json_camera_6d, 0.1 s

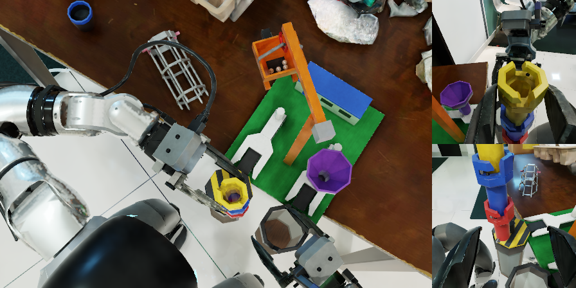R 86 124 824, -63 -68 38, 77 -61 19, 63. L 19 66 743, 81 58 1, -57 80 -15, 40. Camera 987, 0 -24 -97
{"right": {"position": [0.086, 0.124, 0.824], "rotation": [-0.101, -0.408, -0.907, 0.767, -0.613, 0.190], "gripper": 0.063}, "left": {"position": [0.019, 0.066, 0.743], "rotation": [0.097, -0.115, -0.989, -0.574, 0.805, -0.151], "gripper": 0.040}}

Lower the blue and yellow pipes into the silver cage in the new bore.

{"right": {"position": [0.109, 0.122, 0.803], "rotation": [-0.072, -0.316, -0.946, 0.677, -0.712, 0.186], "gripper": 0.064}, "left": {"position": [0.057, 0.070, 0.757], "rotation": [0.152, -0.140, -0.978, -0.654, 0.728, -0.206], "gripper": 0.000}}
